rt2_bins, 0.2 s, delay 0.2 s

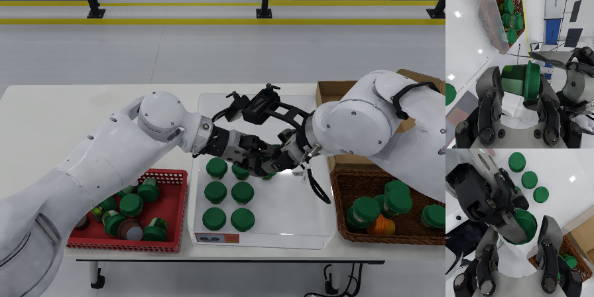R 506 -77 245, 29 38 -88, 78 -62 -1, 68. L 506 -75 228, -10 -92 -37, -17 -35 92, 55. Camera 153 18 773, 57 2 -82, 1 -100 -2

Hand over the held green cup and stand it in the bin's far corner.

0 128 128 128 128 128 128 115 128 128 128 128 128 128 160
